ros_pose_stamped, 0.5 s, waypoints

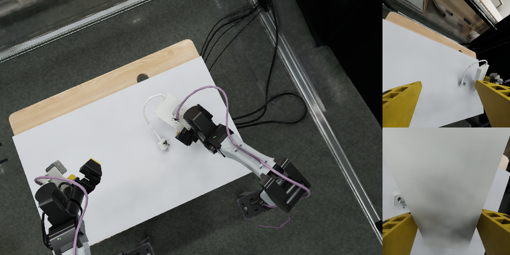R 366 -126 89, 54 23 -81, 51 -85 10, 86. L 332 238 253, 69 -31 -65, 10 -85 51, 94. Camera 125 -34 1295, 18 -8 -98, -42 -91 0
right_pose: {position: {x: 0.3661, y: -0.1261, z: 0.0894}, orientation: {x: -0.913, y: -0.268, z: -0.305, w: 0.035}}
right_gripper: {position: 0.0863}
left_pose: {position: {x: 0.3316, y: 0.2378, z: 0.2525}, orientation: {x: 0.898, y: 0.145, z: 0.347, w: 0.228}}
left_gripper: {position: 0.0944}

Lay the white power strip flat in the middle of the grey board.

right_pose: {position: {x: 0.3991, y: -0.1004, z: 0.1326}, orientation: {x: -0.787, y: -0.404, z: -0.465, w: 0.038}}
right_gripper: {position: 0.0448}
left_pose: {position: {x: 0.3566, y: 0.1979, z: 0.2477}, orientation: {x: 0.843, y: 0.169, z: 0.369, w: 0.354}}
